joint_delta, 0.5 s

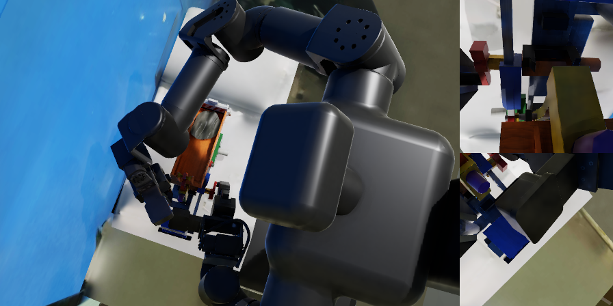R joints -56 -19 83 -101 12 29 77, 309 75 126, -26 23 -94, 68 74 0, 15. L joints 25 29 -24 -123 83 44 31, 178 -6 49, 21 -67 -71, 3 -72 69, 14. Camera 124 99 1150, 6 -18 -98, -95 -32 0

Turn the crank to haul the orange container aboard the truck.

R500500500500500500500485 L509511515473524506521486
